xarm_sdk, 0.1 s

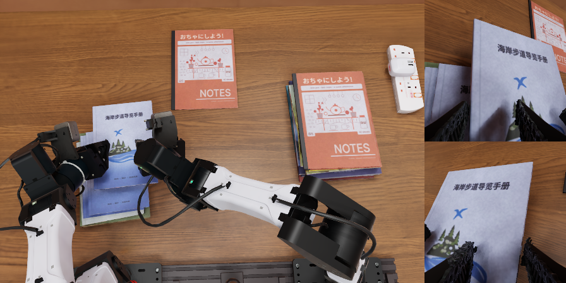R 302 176 108, 63 48 -61, 31 -87 -37, 41. L 293 293 110, 74 -25 -63, 6 -90 43, 41. Camera 32 35 897, 32 -1 -95, -3 -100 0
right.set_servo_cartesian([301.7, 176.0, 108.0, -148.7, -44.6, -3.3])
right.set_gripper_position(391)
left.set_servo_cartesian([293.0, 292.6, 110.1, 145.8, -40.4, 27.5])
left.set_gripper_position(388)

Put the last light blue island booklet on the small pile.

right.set_servo_cartesian([250.5, 226.3, 141.5, -138.7, -42.5, -8.6])
right.set_gripper_position(386)
left.set_servo_cartesian([256.9, 290.1, 130.5, 137.6, -45.2, 24.3])
left.set_gripper_position(387)
